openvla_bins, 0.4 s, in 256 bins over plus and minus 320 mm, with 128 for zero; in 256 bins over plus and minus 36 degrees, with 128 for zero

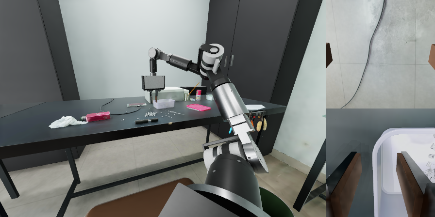R -61 -49 740, 0 96 29, 91 -12 40, 26. L -612 337 -104, -25 88 40, 94 13 31, 74. Base. Head -56 17. Camera 208, 0 -96 -29

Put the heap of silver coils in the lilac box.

128 118 125 128 129 128 227 128 128 128 128 128 128 255 128 128 128 128 128
